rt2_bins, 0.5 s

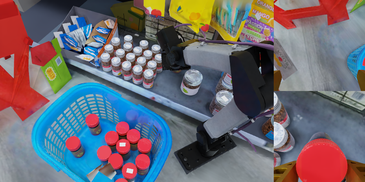R 327 -380 107, 46 -46 -76, -51 -84 20, 51. L 279 349 323, 50 -1 -87, -3 -100 -1, 93. Camera -119 20 735, 51 -26 -82, -45 -89 0

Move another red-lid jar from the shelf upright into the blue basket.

0 119 96 133 59 128 131 201 128 128 128 128 128 128 0
